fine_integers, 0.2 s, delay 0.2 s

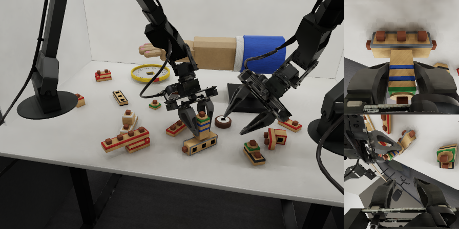R 119 -115 128, -43 64 -64, -13 -75 -65, 51. L 161 -25 67, -35 -37 -86, 71 -70 1, 31. Camera -451 -73 476, 84 17 -52, 20 -98 0
11935,-11482,12773,-23373,-450,5991,5148,16148,-2452,6668,26246,10967,-7121,3052

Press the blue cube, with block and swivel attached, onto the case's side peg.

11946,-11501,12777,-23372,-449,5983,5274,16115,-2427,6089,26247,10954,-7118,0
